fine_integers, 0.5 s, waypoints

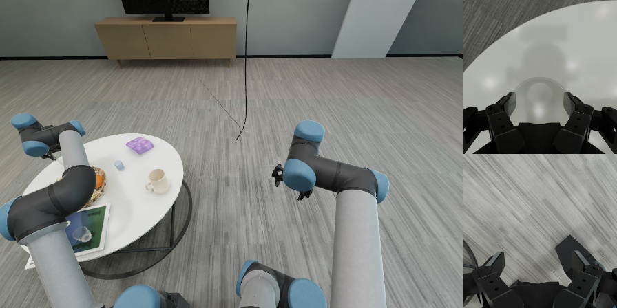R 323 -248 252, -1 -1 -100, -67 -74 1, 85. L 685 879 91, 20 12 -97, 51 -86 0, 63. Camera -90 -20 881, 70 -2 -72, -3 -100 0
32260,-24807,25170,29204,-11301,-105,8496,68458,87937,9063,-29511,-8026,-3525,6251

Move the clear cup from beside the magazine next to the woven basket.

32256,-24806,25163,29203,-11301,-108,8498,68412,87995,8272,-29520,-8004,-3571,2873
